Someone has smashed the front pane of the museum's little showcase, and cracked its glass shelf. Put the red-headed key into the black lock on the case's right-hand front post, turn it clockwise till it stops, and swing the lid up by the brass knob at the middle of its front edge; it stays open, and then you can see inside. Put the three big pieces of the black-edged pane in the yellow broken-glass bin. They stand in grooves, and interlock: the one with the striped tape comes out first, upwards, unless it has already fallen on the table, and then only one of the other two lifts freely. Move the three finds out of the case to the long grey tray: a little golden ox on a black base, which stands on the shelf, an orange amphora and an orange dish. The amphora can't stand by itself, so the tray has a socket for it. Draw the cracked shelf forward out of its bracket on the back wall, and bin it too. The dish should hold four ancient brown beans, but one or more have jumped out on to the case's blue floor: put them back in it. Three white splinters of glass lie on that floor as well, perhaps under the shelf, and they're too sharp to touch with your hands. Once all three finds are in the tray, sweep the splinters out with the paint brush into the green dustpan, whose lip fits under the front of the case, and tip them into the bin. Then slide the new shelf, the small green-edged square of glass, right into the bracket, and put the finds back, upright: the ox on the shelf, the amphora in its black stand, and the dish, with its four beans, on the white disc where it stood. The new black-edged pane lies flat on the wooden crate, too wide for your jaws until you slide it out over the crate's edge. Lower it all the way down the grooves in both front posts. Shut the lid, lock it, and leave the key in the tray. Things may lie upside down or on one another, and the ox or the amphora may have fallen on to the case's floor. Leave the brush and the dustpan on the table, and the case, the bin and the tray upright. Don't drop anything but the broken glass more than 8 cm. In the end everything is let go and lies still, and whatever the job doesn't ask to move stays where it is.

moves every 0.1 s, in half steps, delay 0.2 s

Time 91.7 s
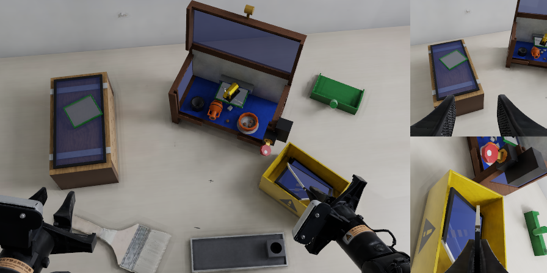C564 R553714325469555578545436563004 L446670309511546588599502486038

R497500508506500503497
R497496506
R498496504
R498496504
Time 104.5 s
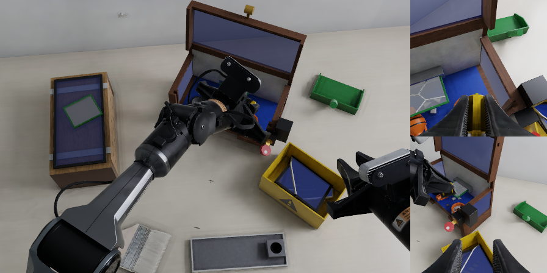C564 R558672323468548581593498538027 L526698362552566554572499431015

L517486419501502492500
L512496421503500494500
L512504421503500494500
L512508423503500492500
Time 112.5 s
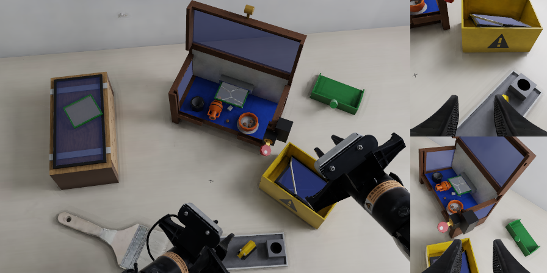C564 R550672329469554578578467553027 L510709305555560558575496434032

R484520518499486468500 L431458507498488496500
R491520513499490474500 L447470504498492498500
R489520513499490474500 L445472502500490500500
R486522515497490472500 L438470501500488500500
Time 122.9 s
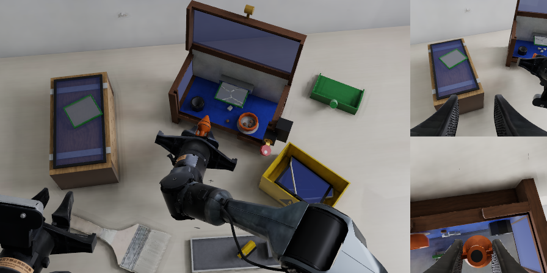C564 R500718358515559580406482530026 L446670309511547588599503486032

R544434462494538534500
R542438460494538534500
R542440460494540534500
R542442462494540536500
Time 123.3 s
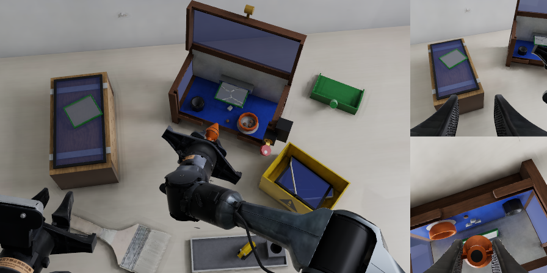C564 R504711351517567573417469547026 L446670309511547588599503486032

R542446462492538535500
R542450462492538535500
R542454464493536531500
R542458468495536530500
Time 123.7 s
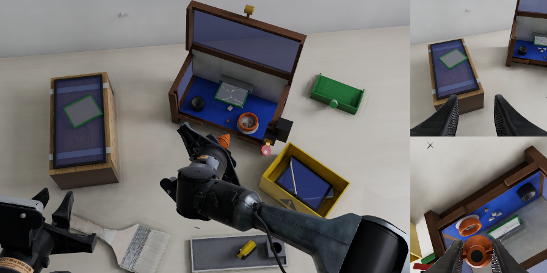C564 R509705343516575564435459564026 L446670309511547588599503486033

R539464470495534528500
R537468472495532528500
R537470474495532528500
R535472474495530528500
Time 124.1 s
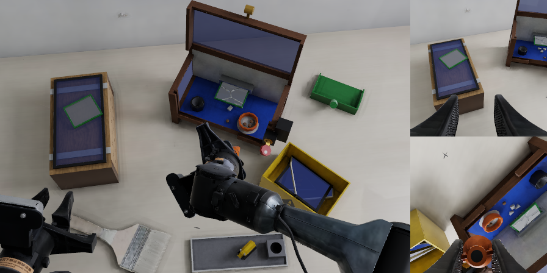C564 R513702337513581557455454577026 L446670309511547588599503486033

R533474473497530528500
R533478471495530530500
R531482471494532534500
R529484469494534536500
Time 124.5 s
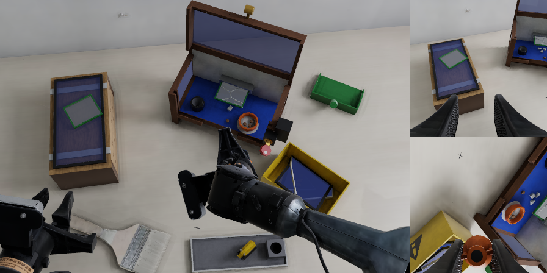C564 R518702330510586550475454585026 L446670309511547588599503486033

R530490467494536538500
R530494467494536538500
R530498467494536538500
R530502467494536538500
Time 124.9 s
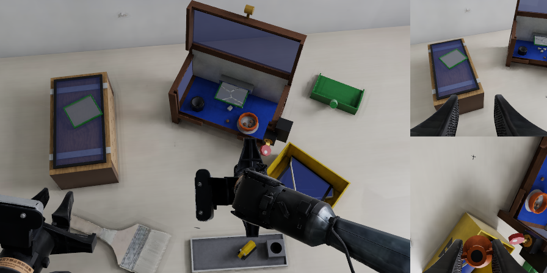C564 R522703323503590543499457590026 L446670309511547588599503486033

R528506467494536540500
R528508467494536540500
R525512469494534540500
R525514469494534540500
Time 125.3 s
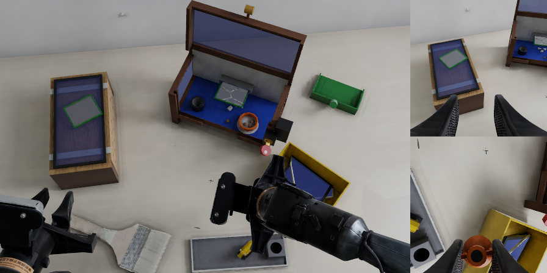C564 R527706316493593537524466591026 L446670309511547588599503486033

R525518469494534538500
R523518470494534538500
R514506483497524526500
R511504487499520524500
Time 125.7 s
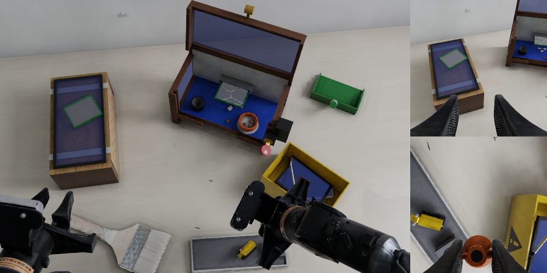C564 R531712309482592533547479586026 L446670309511547588599503486033

R511502489500518522500
R511502491502516520500
R509500493500514518500
R506498497502512516500
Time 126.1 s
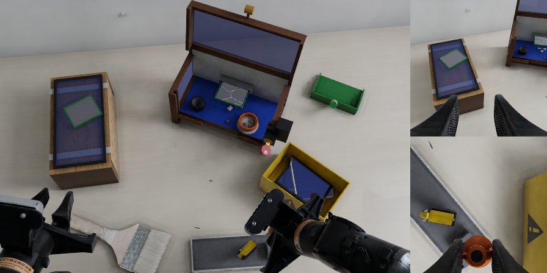C564 R534715305474591532559488580026 L446670309511547588599503486033

R506498497502512514500
R504494500503508510500
R504494500503508510500
R504494500503508510500
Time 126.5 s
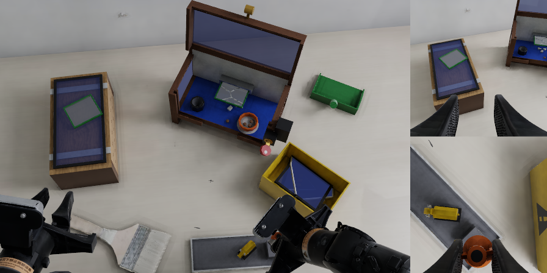C564 R535718302470590532565494576026 L446670309511547588599503486033

R506496499503510512500
R506494501503508510500
R502490504503504508500
R499488506504502504500
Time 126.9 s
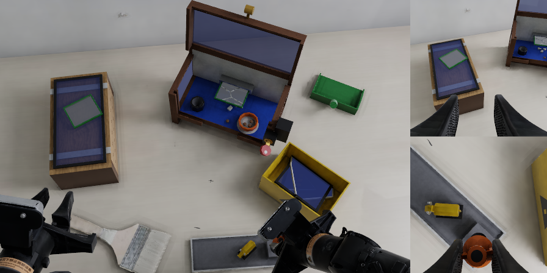C564 R536719301468589533569498573026 L446670309511547588599503486033

R499486508506500503500
R499486508506498503500
R499486508506498503500
R499486508506498501500
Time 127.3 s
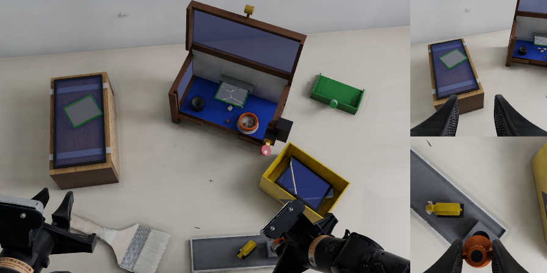C564 R536719300467589532571500571026 L446670309511547588599503486033

R499490506
R499492506
R500494504
R498496502
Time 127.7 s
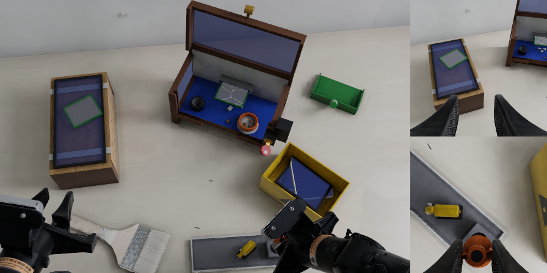C564 R536718301466588534570499571026 L446670309511547588599503486033

hold
hold
hold
hold
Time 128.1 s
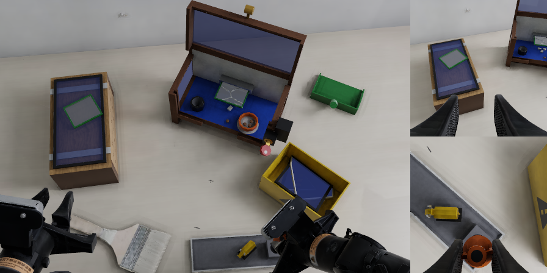C564 R536718302466587535570499571026 L446670309511547588599503486033

hold
R502518498500500502500
R502530500500500504500
R502534498
R502534500500500504500
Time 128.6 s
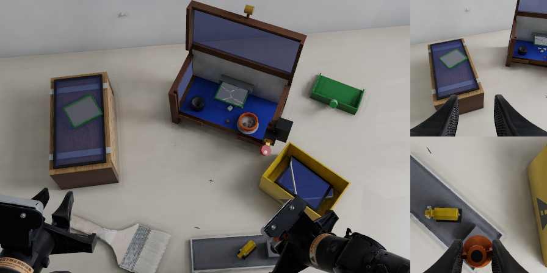C564 R536718302465587535570499571026 L446670309511547588599503486033

R500532500
R500530500502500504500
R502528500
R502522500
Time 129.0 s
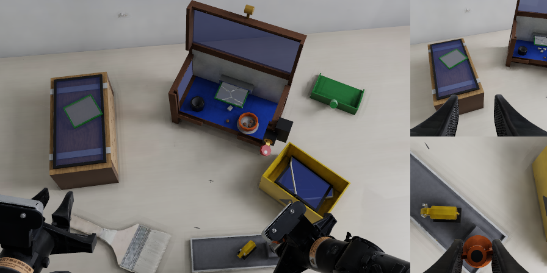C564 R536722302464586535570500572026 L446670309511547588599503486033

R502522500
R502524498
R504524498498502502500
R504518498
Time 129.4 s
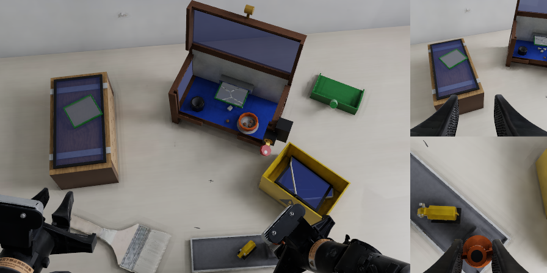C564 R536725302462585536569501572026 L446670309511547588599503486033

R504512498
R504510498
R504508498
R504508498
